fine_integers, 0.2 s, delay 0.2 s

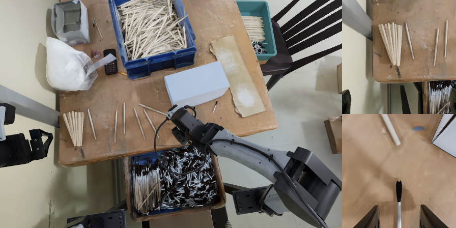R 315 -46 20, 40 25 -88, 57 -82 2, 39. L 276 359 294, 45 -1 -89, 0 -100 1, 98. Camera 150 12 760, 29 -4 -96, -15 -99 0
31536,-4574,2043,-28026,-8785,-7064,3916,27592,35920,29449,30478,117,7187,9820

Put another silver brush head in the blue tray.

30849,-4986,1139,-27949,-9003,-6573,3952,27600,35925,29469,30475,122,7203,9820
